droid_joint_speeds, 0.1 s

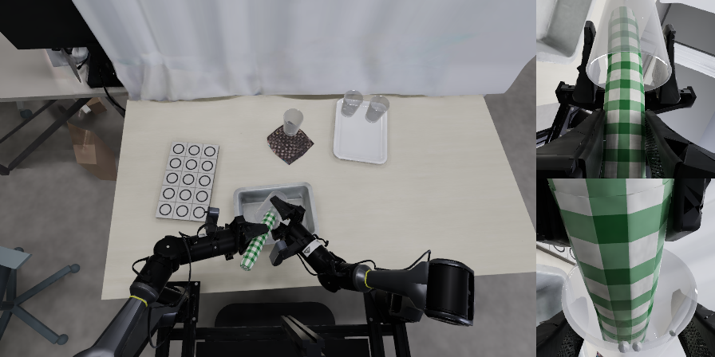R joints 54 92 -29 41 -57 -85, 224 34 208, 75 65 -14, 37 -23 90, 63. L joints -21 55 -23 -87 50 1, 156 65 240, 28 -89 -35, 37 -24 90, 32. Camera 11 59 981, 36 -2 -93, 0 -100 2

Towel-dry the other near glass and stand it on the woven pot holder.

[-0.09, -0.14, -0.03, -0.05, 0.36, -0.18, 0.78, -0.23, 0.04, -0.48, 1.01, -0.16, -0.50, 1.00]
